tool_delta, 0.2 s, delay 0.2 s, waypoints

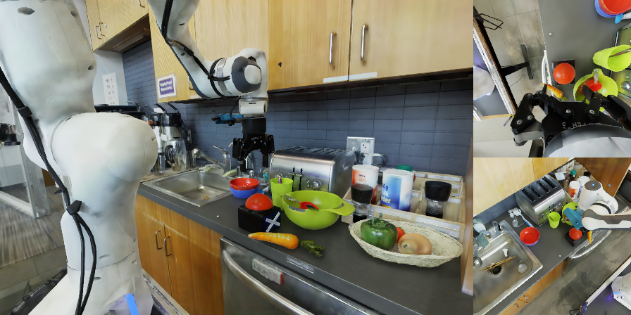R 50 177 696, -1 100 -1, 80 1 60, 87. Camera 382, -1 19 98, 100 4 0

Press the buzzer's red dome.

done
